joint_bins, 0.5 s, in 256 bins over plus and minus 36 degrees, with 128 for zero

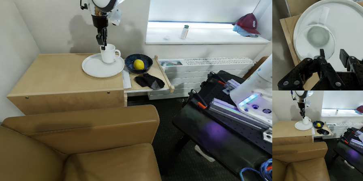R joints 22 51 2 -72 -8 126 -17, 707 289 168, 7 -5 -100, -68 73 -8, 34. Camera 109 626 509, 47 -50 -73, -68 -73 6

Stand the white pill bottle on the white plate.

99 57 123 35 146 148 129 178
